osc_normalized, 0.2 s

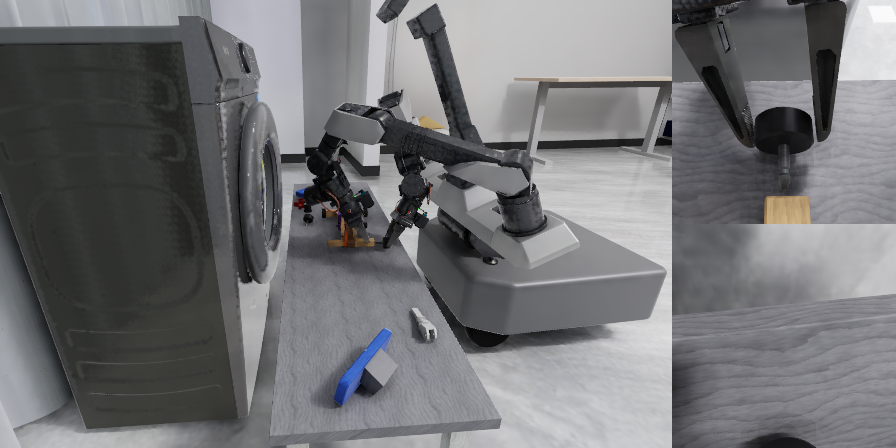R 184 89 326, 51 13 -85, 6 98 19, 33. L 247 86 340, -48 6 -87, 9 100 2, 17. Camera 451 1023 770, -12 -92 -37, -99 13 -1

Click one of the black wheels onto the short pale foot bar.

[-0.001, 0.004, 0.001, 0.000, 0.000, 0.000, 1.00, 0.000, 0.000, 0.000, 0.000, 0.000, 0.000, 1.00]
